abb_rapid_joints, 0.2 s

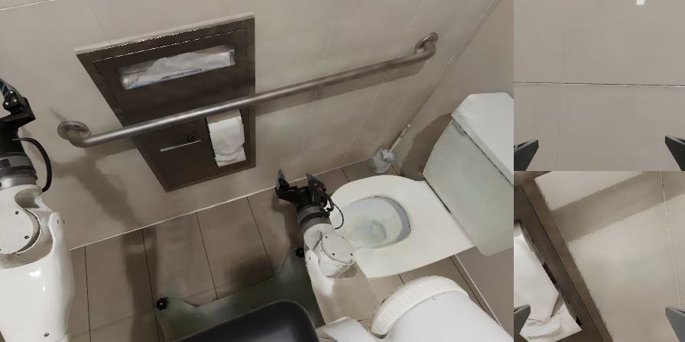R joints -121 -91 96 -107 23 5 -4, 436 -272 -104, 93 -14 -34, -25 -91 -32, 84. L joints 78 -64 -88 -98 -26 -3 11, 646 334 277, 93 11 35, 9 -99 6, 84. Camera 85 -29 691, 45 -16 -88, -33 -94 0
T_ROB_R: MoveAbsJ [-120.7,-91.2,96.1,-107.4,23.2,5.0,-4.1], vmax, fine, tool0;
T_ROB_R: g_MoveTo 84.2;
T_ROB_L: MoveAbsJ [77.7,-64.4,-88.2,-98.0,-25.5,-2.8,11.5], vmax, fine, tool0;
T_ROB_L: g_MoveTo 84.2;

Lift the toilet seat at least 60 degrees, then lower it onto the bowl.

T_ROB_R: MoveAbsJ [-121.5,-91.8,98.4,-105.9,25.3,10.4,-6.5], vmax, fine, tool0;
